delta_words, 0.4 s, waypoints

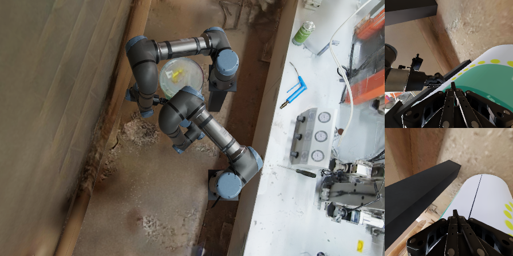R 30 1739 542, 25 73 64, -85 48 -22, 0. L -129 1717 514, 90 44 -5, -35 78 53, 0. Camera 1435, 0 98 20, 100 0 0

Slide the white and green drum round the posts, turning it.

R right 4 up 6 away 33 tipaway 1 ccw 4 tipleft 2 close 1 L right 9 up 3 away 21 tipaway 6 ccw 4 tipleft 2
